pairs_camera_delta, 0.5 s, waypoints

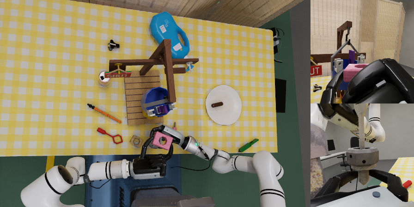R -12 164 909, -76 45 -46, -56 -82 12, 16, tips -7 81 131, -5 122 138, -14 89 85, -32 88 81, -51 93 79. L 22 133 756, 40 -92 2, 91 39 14, 61, tips 13 57 135, 15 136 143, 20 86 84, 37 87 77, 56 94 73. Camera 1032, 25 -9 -96

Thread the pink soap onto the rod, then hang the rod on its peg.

R: position x=-3 y=-1 z=-4 rotation rx=+1.0 ry=-0.7 rz=-0.3 grip=-16 thumb thumb_x=+0 thumb_y=+0 thumb_z=+0 index index_x=+0 index_y=+0 index_z=+0 | L: position x=+0 y=+0 z=+1 rotation rx=+2.3 ry=+0.5 rz=+0.5 grip=-46 thumb thumb_x=+0 thumb_y=-1 thumb_z=+0 index index_x=+0 index_y=-1 index_z=+0
